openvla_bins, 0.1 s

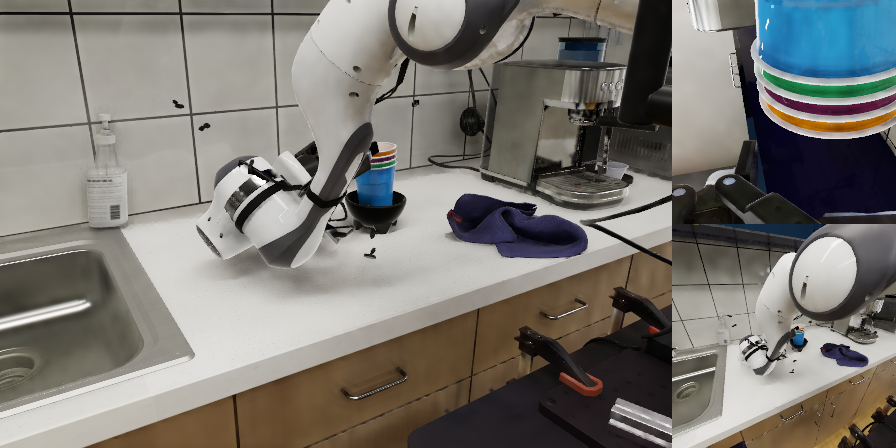R 45 -153 991, 71 -53 46, -66 -27 70, 87. Camera 385, 0 -94 -35

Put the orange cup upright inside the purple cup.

121 127 121 128 128 128 255
